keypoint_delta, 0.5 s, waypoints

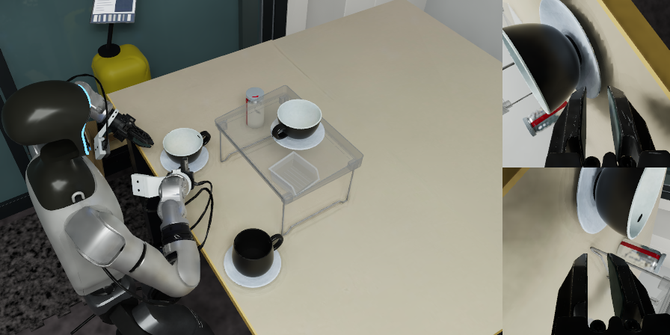R -157 945 857, 2 58 82, -6 -81 58, 15. L -270 980 998, 79 58 -20, -51 80 30, 16. Camera 1020, 0 73 68, 100 -1 0

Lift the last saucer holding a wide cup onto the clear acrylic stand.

R490535522494496503487504497 L500500500503496499498504501
